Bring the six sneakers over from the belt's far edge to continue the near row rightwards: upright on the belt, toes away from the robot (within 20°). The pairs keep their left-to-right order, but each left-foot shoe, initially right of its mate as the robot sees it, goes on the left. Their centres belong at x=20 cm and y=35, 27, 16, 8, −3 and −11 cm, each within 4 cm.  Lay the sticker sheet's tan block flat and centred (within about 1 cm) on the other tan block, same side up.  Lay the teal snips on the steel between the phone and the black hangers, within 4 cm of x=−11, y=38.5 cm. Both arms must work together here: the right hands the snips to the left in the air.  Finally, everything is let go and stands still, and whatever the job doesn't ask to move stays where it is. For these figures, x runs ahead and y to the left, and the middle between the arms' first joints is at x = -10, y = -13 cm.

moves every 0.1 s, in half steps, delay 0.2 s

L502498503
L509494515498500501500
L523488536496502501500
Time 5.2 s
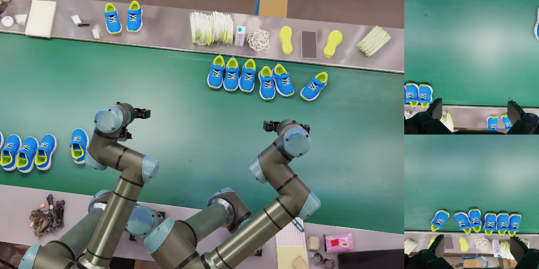C571 R574823367509586549401503513087 L437830386506589546401500511087

L534482557492502503500
L547482577491504505500
L560484593489504506500
L572490611489506506500
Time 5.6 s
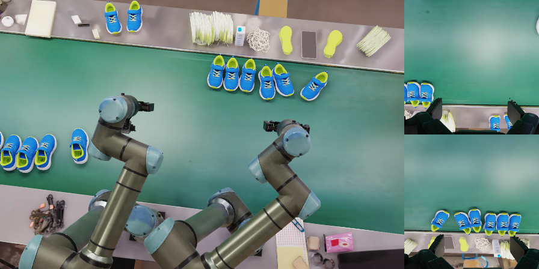C571 R574823367509586549401503513087 L442827394505590543401499513087

L584500624486506505500
L595514639485506507500
L606532648483506508500
L613552655485506509500
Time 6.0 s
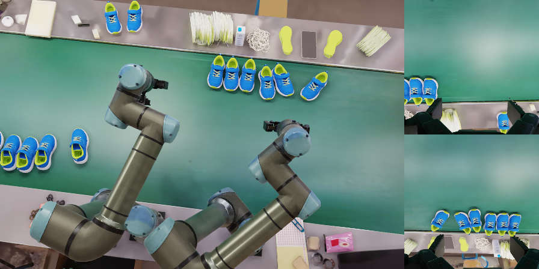C571 R574823367509586549401503513087 L457826416503593535401497516087

L619570659485506509500
L622592656483506508500
L622614651482506509500
L622634641482508509500
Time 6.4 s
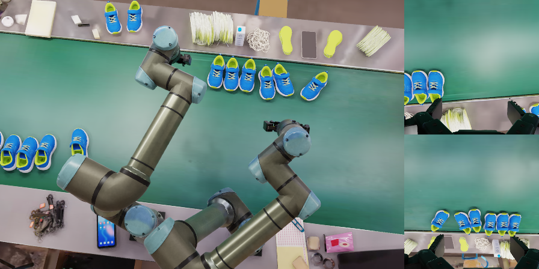C571 R574823367509586549401503513087 L475836441499596527402493520087

L621648629485508509500
L613660615485508509500
L605666598486506508500
L594668584486506508500
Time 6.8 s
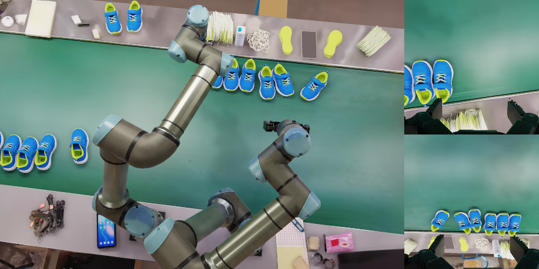C571 R574823367509586549401503513087 L500864469494598516404490526087

L580664567488504507500
L569652553488504507500
L555636538489504506500
L544614527491504505500
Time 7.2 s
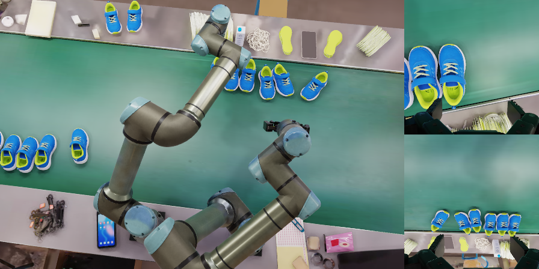C571 R574823367509586549401503513087 L515893483489599508405487530087

L531586517495502504500
L519554511
L508524504
L502508503
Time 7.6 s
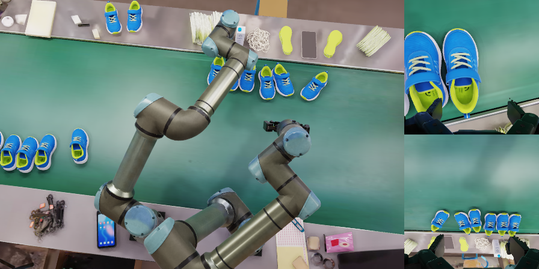C571 R574823367509586549401503513087 L521910486487599505406486532087

hold
hold
hold
L497512500498502501460
L492522499498502501460
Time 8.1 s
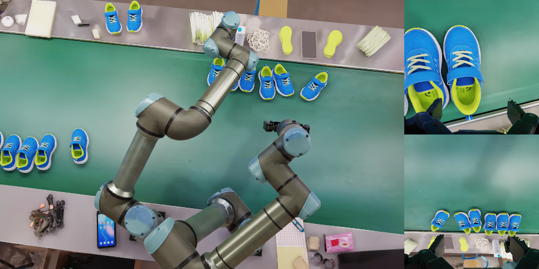C571 R574823367509586549401503513087 L521911487487599505406486532087

L487530500497502500460
L484532499499500498460
L487528500499500498471
L490524497500500500480
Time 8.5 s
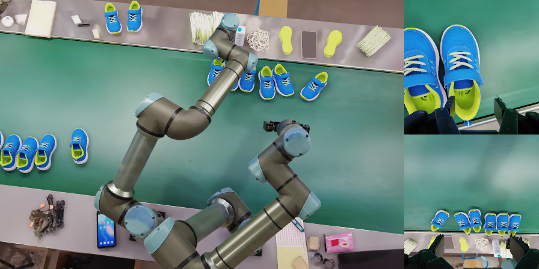C571 R574823367509586549401503513087 L520915487487599504406486532047

L496512501500500500491
L497512500
L497508502
L496512501
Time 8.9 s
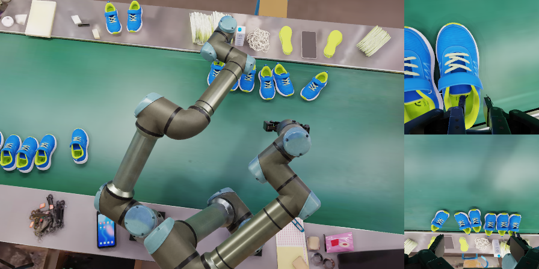C571 R574823367509586549401503513087 L519918487487599504406486532027

L496514501
L496522501
L496528501
L494530499
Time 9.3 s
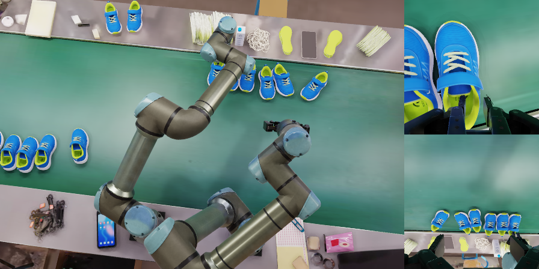C571 R574823367509586549401503513087 L519920487487599504406487532027

L494526499
L496522501
L496514501500500500473
L497508500500500500473
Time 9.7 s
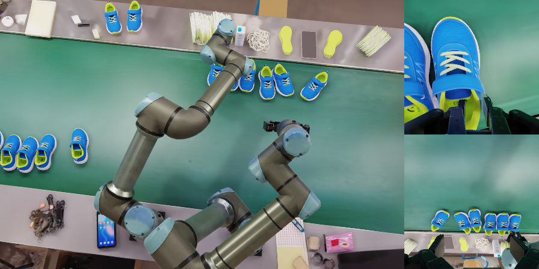C571 R574823367509586549401503513087 L518925487487599504406487532027

L497502500500500500473
L498496501500500500488
L498486501500500500493
L500474500500500500492
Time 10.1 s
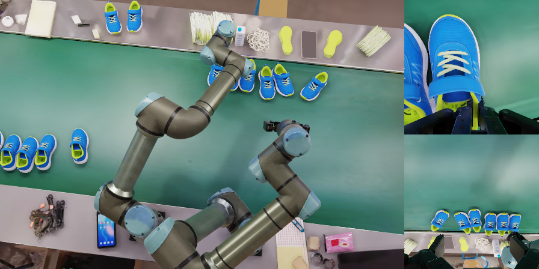C571 R574823367509586549401503513087 L518926487487599504406486532007

L500464500500500500492
L501462502
L500462500
L500466500
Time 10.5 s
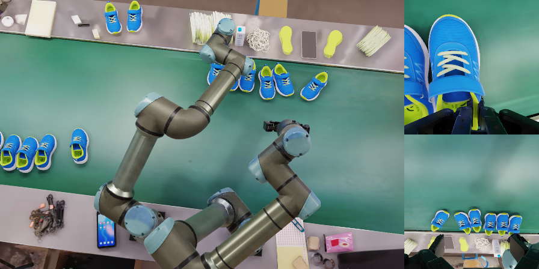C571 R574823367509586549401503513087 L518922487487599503406486532007

L500476500
L501490502
L501496502
hold
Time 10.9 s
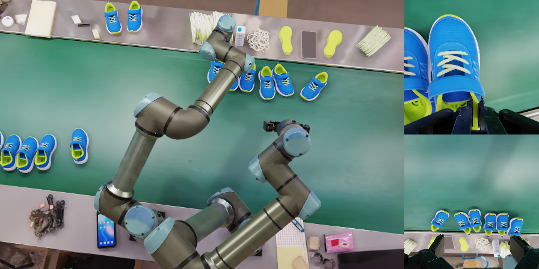C571 R574823367509586549401503513087 L518918487487599503406486532007

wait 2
L497500500
L490496497500494500493
L479494496502488499493
L468486495502480499493
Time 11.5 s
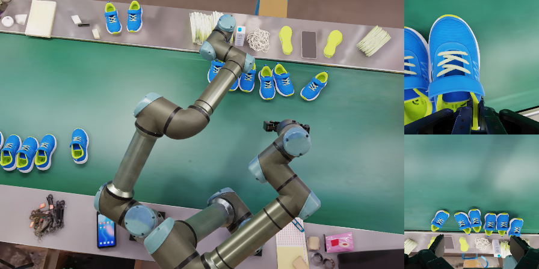C571 R574823367509586549401503513087 L517918487487599503406486532007

L458484492503476498492
L447480488502470496492
L436478484502464496492
L428476480502458496493
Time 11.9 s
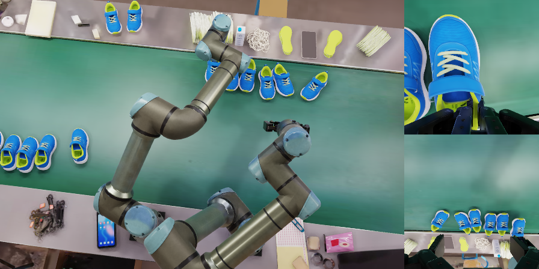C571 R574823367509586549401503513087 L511916486487599503403487520007

L422474475502452496492
L414474468504448495492
L408472463504444495492
L402474455504440495492
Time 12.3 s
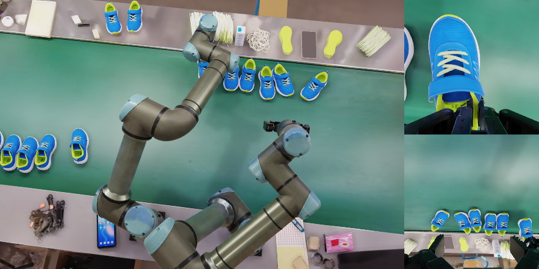C571 R574823367509586549401503513087 L498912482489599501401489493007

L397474449502436496492
L395476440502434496493
L392478432502432496493
L390480424504430495493
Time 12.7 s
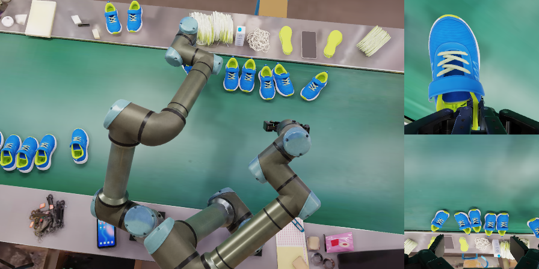C571 R574823367509586549401503513087 L477907472492600498413492452007

L389482416501426494493
L393484408501426494492
L395488402499424496493
L399492393500424497492
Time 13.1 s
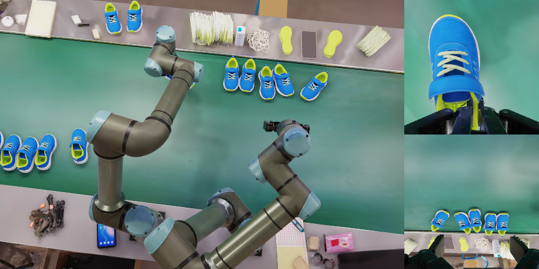C571 R574823367509586549401503513087 L457904457496600496443495418007

L403496388500422497493
L406500383500424497492
L412504381499424496493
L420508377499426496492
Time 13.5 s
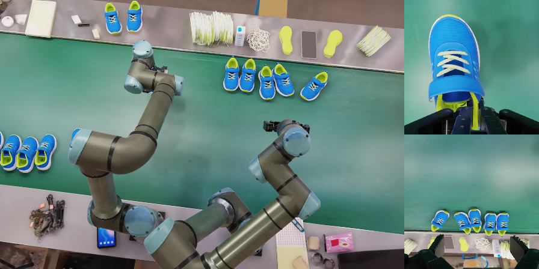C571 R574823367509586549401503513087 L441903439499600495482495402007

L426512375499426496492
L433516375498428497493
L440520374498428497492
L448522378498432497492
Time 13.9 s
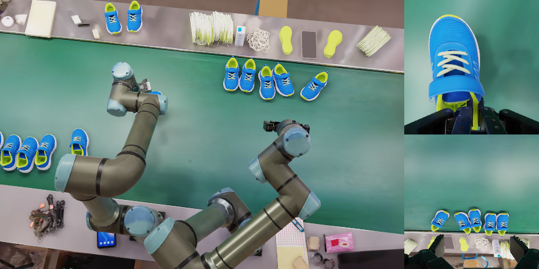C571 R574823367509586549401503513087 L426905416504600495529494404008

L455524380498434497492
L461524385498438497492
L467526389496440498492
L473528397496446498492
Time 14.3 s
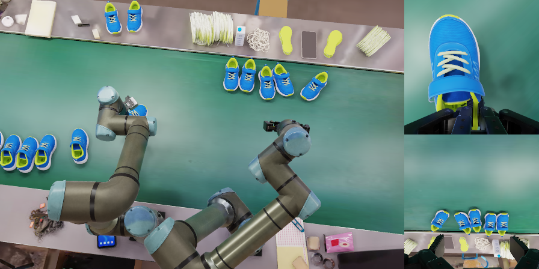C571 R574823367509586549401503513087 L416909391508600496570491429007

L478528403495450496492
L482526412498454497492
L485524423498458497492
L491522433499464498492
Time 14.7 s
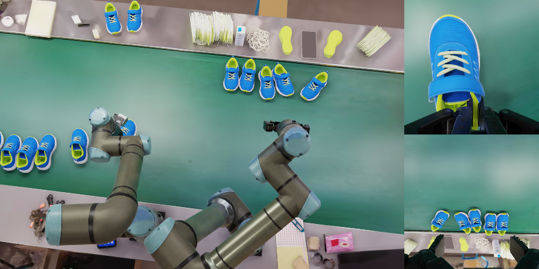C571 R574823367509586549401503513087 L412915373511599496589488455007

L494520444498470497492
L496516455499476498492
L495512468499482498493
L498506481500490500492
